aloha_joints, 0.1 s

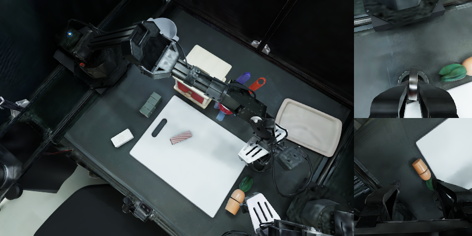R joints 27 -22 43 4 58 -32, -130 -247 127, -15 9 -98, 52 85 0, 65. L joints 10 52 -43 -23 46 36, 44 -221 72, -21 -61 -77, -95 30 2, 6. Camera -126 -11 703, 18 15 -97, 59 -80 -2
[0.167, 0.908, -0.744, -0.406, 0.795, 0.626, 0.10, 0.475, -0.381, 0.751, 0.075, 1.020, -0.559, 1.00]

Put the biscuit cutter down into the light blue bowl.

[0.163, 0.875, -0.774, -0.403, 0.816, 0.610, 0.00, 0.475, -0.381, 0.751, 0.075, 1.020, -0.559, 1.00]
